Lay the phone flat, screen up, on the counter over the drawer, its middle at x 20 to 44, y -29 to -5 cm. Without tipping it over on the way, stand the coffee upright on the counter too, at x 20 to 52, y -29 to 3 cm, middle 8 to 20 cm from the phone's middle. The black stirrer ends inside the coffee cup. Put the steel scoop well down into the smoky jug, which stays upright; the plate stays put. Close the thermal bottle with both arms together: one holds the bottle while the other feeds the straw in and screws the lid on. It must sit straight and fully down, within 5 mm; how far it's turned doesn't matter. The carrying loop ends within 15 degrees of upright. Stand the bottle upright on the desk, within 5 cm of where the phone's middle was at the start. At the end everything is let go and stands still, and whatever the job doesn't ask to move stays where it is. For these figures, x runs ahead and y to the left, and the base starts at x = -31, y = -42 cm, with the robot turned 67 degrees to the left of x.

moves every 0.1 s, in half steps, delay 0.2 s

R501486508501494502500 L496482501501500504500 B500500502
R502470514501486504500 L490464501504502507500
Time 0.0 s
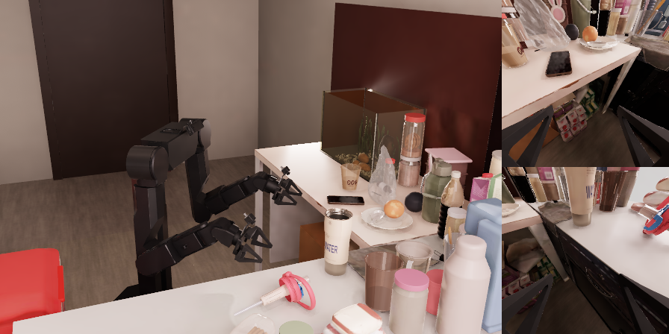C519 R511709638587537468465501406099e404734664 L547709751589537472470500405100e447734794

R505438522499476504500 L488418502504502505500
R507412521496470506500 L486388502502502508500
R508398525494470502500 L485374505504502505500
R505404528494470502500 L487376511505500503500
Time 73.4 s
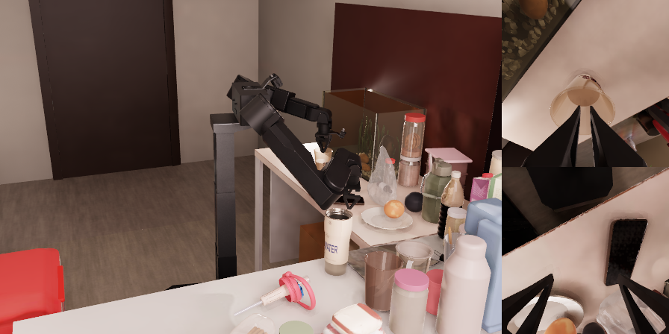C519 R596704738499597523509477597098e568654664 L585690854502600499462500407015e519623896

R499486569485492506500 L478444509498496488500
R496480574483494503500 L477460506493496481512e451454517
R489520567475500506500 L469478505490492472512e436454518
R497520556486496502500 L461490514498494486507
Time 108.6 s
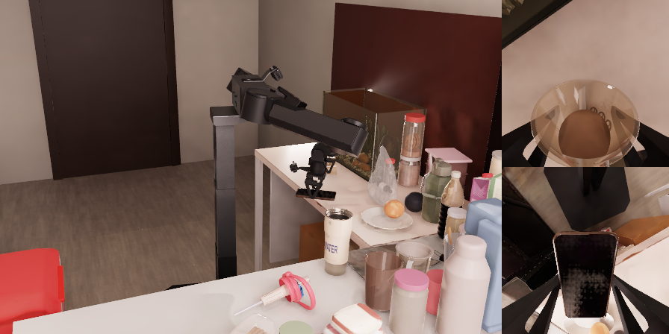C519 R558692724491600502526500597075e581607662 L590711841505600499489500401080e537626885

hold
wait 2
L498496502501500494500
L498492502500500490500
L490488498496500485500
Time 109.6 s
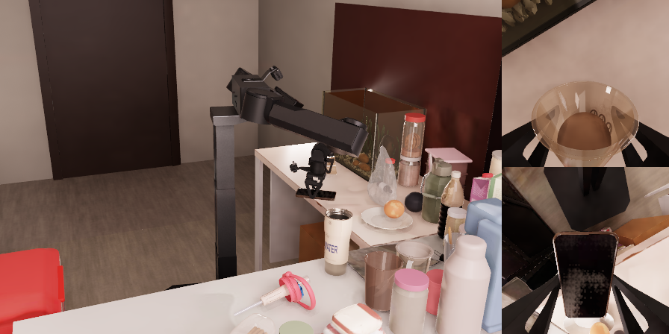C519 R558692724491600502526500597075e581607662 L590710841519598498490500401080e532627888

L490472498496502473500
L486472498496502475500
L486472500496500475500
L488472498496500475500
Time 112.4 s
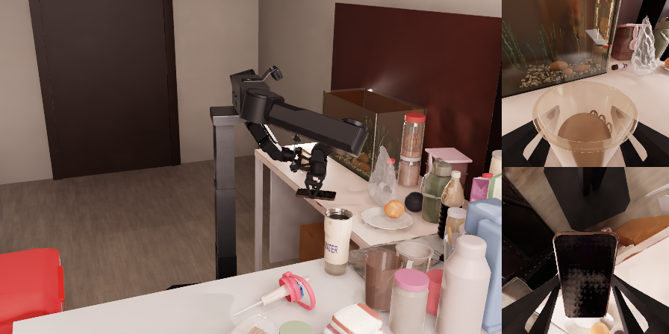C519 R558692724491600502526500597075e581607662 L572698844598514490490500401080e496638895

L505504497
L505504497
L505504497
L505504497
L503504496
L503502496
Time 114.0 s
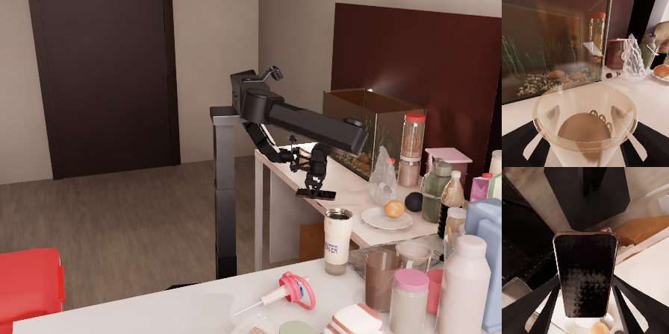C519 R558692724491600502526500597075e581607662 L570694840599503486486500401080e495640894

L507474430497516495500
L515468419493516493500
L515466419493516495500
L512466423493516495500e515526484
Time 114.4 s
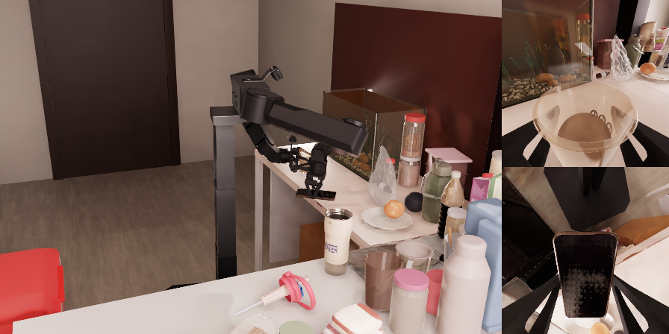C519 R558692724491600502526500597075e581607662 L570693831597504477477502403080e496642893

L512466425495516493500e515528482
L512470427493514493500
L510470427493514495500
L510470427495514495500
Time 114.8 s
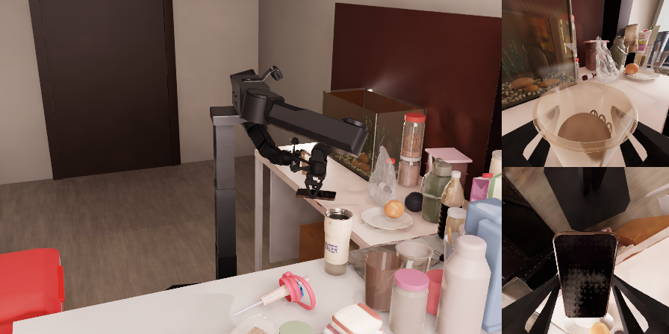C519 R558692724491600502526500597075e581607662 L571692818594504467467502405080e500648890

L512464423495516493500
L512464425493516493500
L510464425493516493500
L509466431495516493500
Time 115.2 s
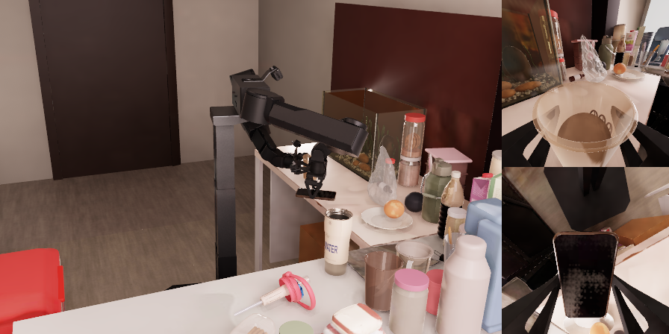C519 R558692724491600502526500597075e581607662 L571692805591504459459501409080e504653886

L510466439495514495500
L511468453495510493500e517512484
L509468471495508493500e507506491
L508474477497504495500
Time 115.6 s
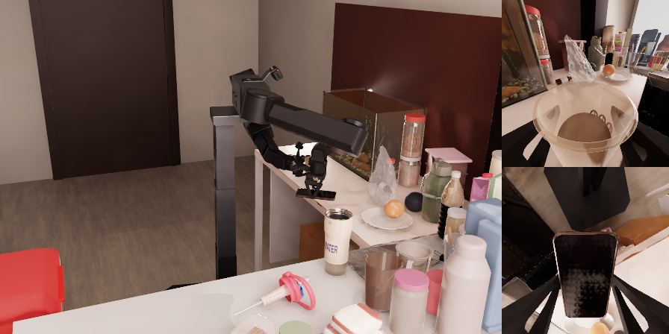C519 R558692724491600502526500597075e581607662 L572691794587504452452500412080e508657881

L511476481499504494500
L508474473495506495500
L506476475497506495500
L507476479497504495500
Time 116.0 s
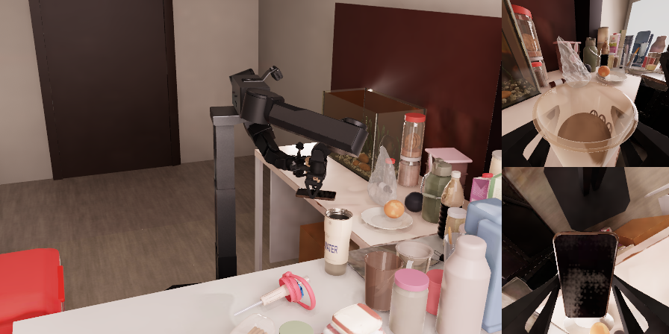C519 R558692724491600502526500597075e581607662 L572691790586504449449500414080e509659880

L511474480497504493500
L512474478497506493500
L511474481497504493500
L510476489499502494500
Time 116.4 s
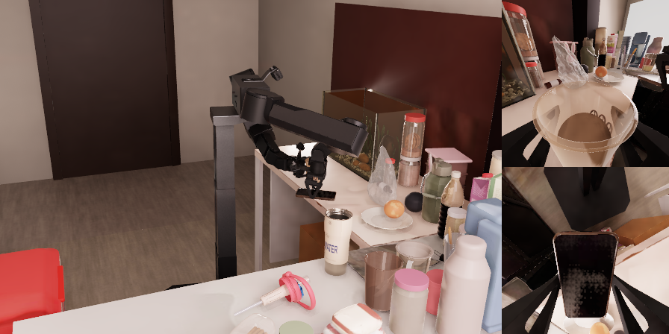C519 R558692724491600502526500597075e581607662 L572690786585503447447499415080e510660878

L507478491499504494500
L505478493497504495500
L509476495497502495500
L509476495497502493500
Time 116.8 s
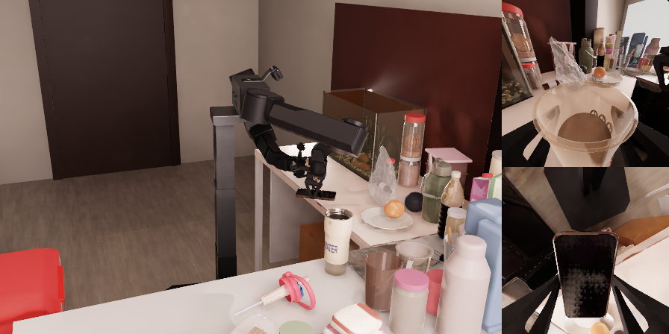C519 R558692724491600502526500597075e581607662 L572690785584503446446499416080e511661878

L507482497
L501490496
L498494498
L498494498
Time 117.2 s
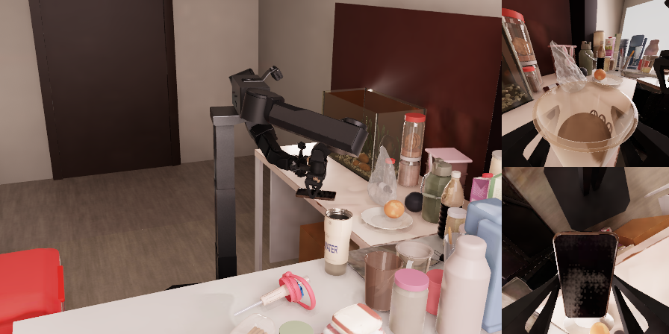C519 R558692724491600502526500597075e581607662 L574688785584501446446500416080e512660878

L500494498
L500494498
L500494498
L500496500
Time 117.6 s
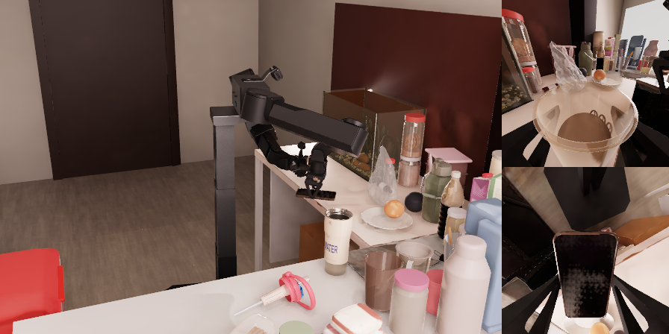C519 R558692724491600502526500597075e581607662 L573688785584501445445500416080e512660878

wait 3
B501498495
B501496489
B501494484
B500492481
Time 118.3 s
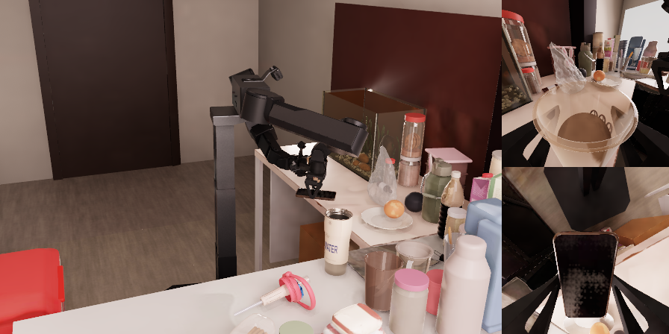C519 R558692724491600502526500597075e581607662 L573687785584500445445500416080e513660878

B500491480
B500491479
B501491479
B501491480
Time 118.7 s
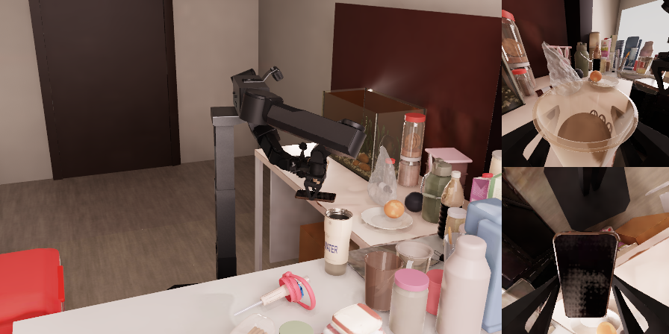C519 R557692719492600503529500596075e578607657 L574687779582500442442500418080e517660875

B501491480
B501491480
B500491480
B500491480
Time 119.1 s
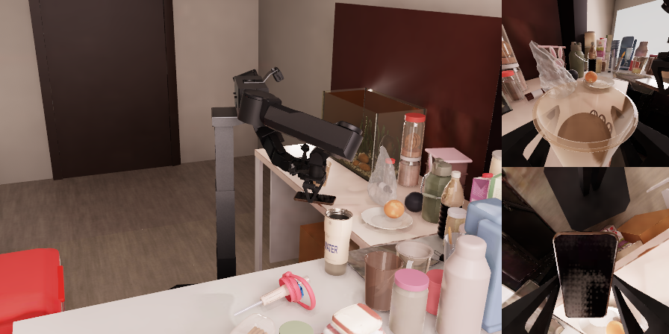C519 R556692713492600503533500594075e574607651 L576687773579500439439500421080e522660871

B500491479
B501491480
B501491479
B501491480
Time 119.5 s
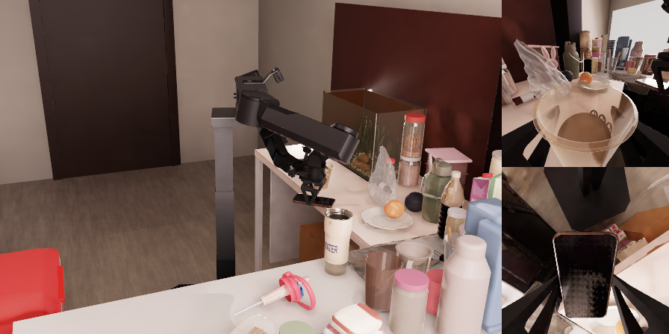C519 R554692708492600503537500593075e570607644 L576687767577500436436500423080e526660866

B501491480
B501491479
B501492479
B501492479
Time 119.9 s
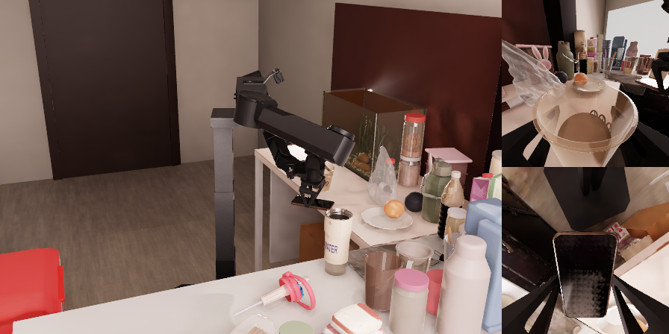C519 R553692702492600504540500592075e566607638 L577687760574500433433500426080e531660862

B500491480
B500491480
B500491480
B501491480
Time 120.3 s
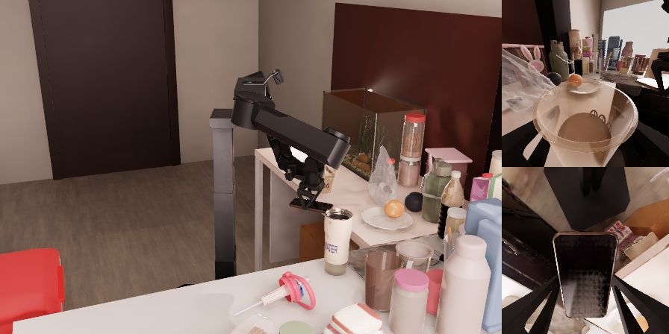C519 R551692697492600504544500590075e561607633 L577687754571500430430500429080e536660857

B501491480
B501491480
B501491479
B501491479
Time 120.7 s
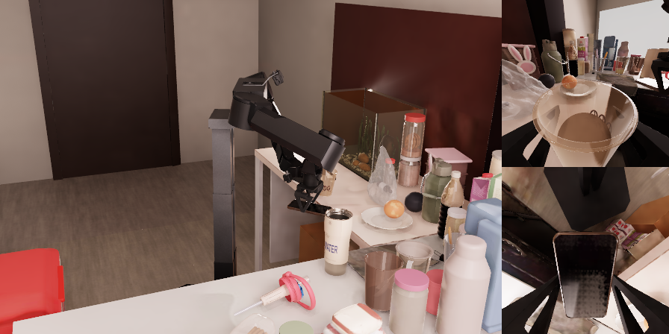C519 R548692692492600504548500588075e556607627 L577687748569500427427500431080e540660852

B501491479
B501491480
B501491480
B501491480
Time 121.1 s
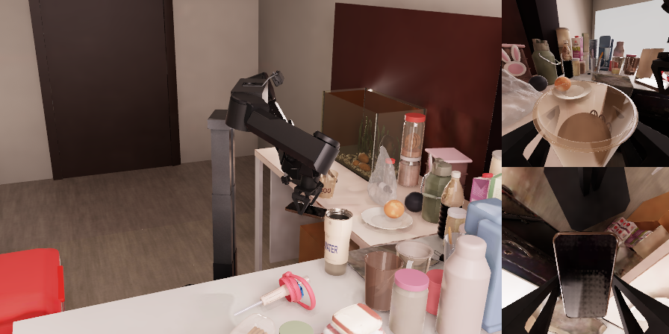C519 R546692687492600505551500586075e551607621 L577687741566500424424500434080e544660847

B501492480
B501492480
B501492479
B501491479
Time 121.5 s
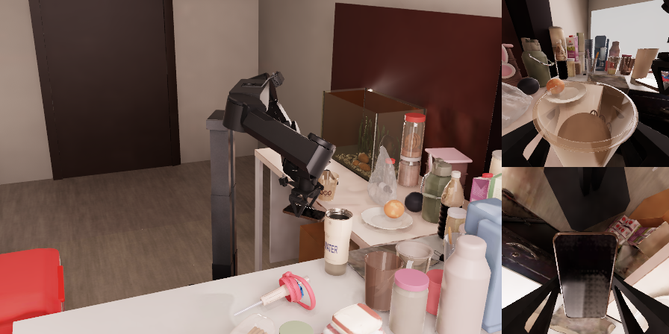C519 R543692681493600505554500584075e546607616 L577687735562500422422500438080e548660842

B501491480
B501491480
B501491480
B501491480
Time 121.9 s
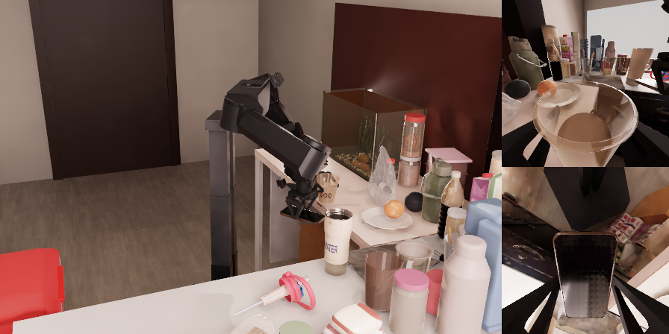C519 R541692677493600505558500582075e541607611 L576687728559500419419500441080e551660837

B501491479
B501491479
B501491479
B501491480
